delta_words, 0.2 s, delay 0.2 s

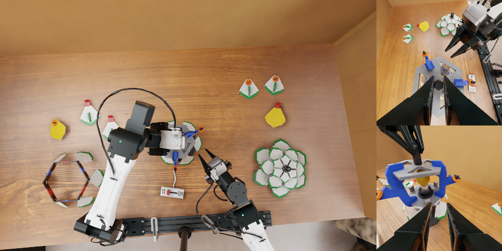R 70 929 9, -57 25 78, 80 -2 60, 26. L -31 854 56, 66 75 -2, -3 1 -100, 16. Camera 1115, 1 99 12, 100 -1 0

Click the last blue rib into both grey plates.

R right 3 away 2 cw 1 L left 2 down 8 away 3 tipnear 1 tipleft 1 open 1
